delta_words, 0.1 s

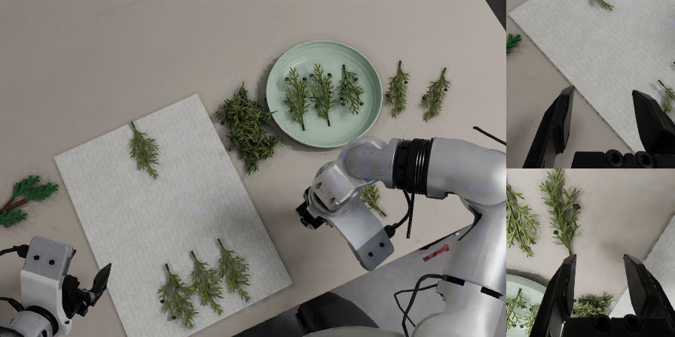R 100 865 195, -3 100 2, -77 -1 -64, 42. L -234 838 117, 26 67 69, 94 -1 -34, 51. Camera 926, 0 96 29, 100 0 0

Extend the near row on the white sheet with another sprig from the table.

R right 15 down 4 away 6 tipnear 1 ccw 1 tipright 1 close 1 L right 0 tipaway 0 open 1
